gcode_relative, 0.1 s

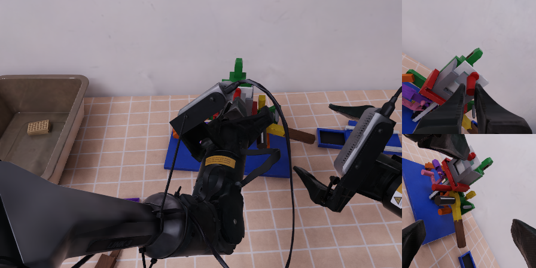R 352 -155 161, 84 47 -27, 49 -46 75, 100. L 414 -30 178, 97 -22 -8, -10 -71 69, 11. Camera 14 18 543, 68 2 -73, -1 -100 -3

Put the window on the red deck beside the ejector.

T1 G91 G1 X0.0 Y0.0 Z0.0 A0.0 B0.0 C0.0 S100.3
T2 G91 G1 X0.1 Y0.1 Z-3.0 A0.0 B0.0 C0.0 S0.0
